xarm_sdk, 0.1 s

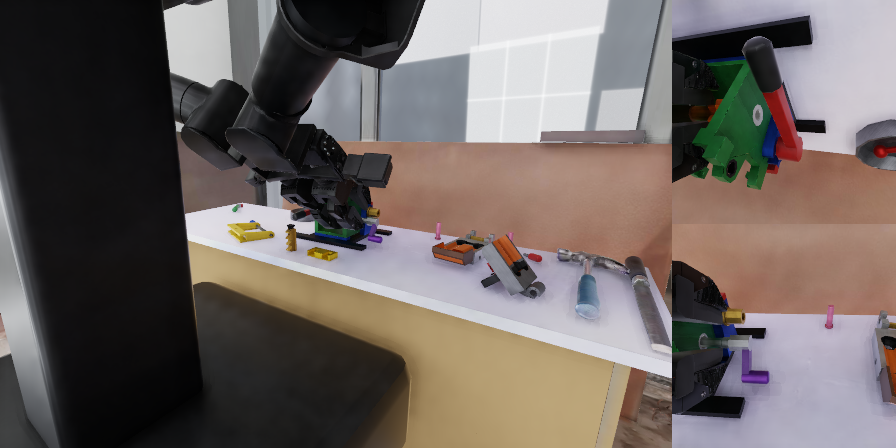R 273 -84 68, 81 2 -59, -59 -3 -81, 26. L 276 -32 55, 75 -24 -61, 64 3 77, 16. Camera -368 -459 231, 80 55 -25, 57 -82 0
right.set_servo_cartesian([272.7, -84.4, 67.6, -126.3, -0.9, -87.9])
right.set_gripper_position(264)
left.set_servo_cartesian([275.8, -31.7, 55.5, 128.5, 10.0, 80.5])
left.set_gripper_position(162)

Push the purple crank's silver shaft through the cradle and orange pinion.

right.set_servo_cartesian([241.2, -85.1, 91.5, -127.3, -0.6, -88.9])
right.set_gripper_position(274)
left.set_servo_cartesian([275.7, -31.5, 55.4, 128.5, 10.0, 80.4])
left.set_gripper_position(0)
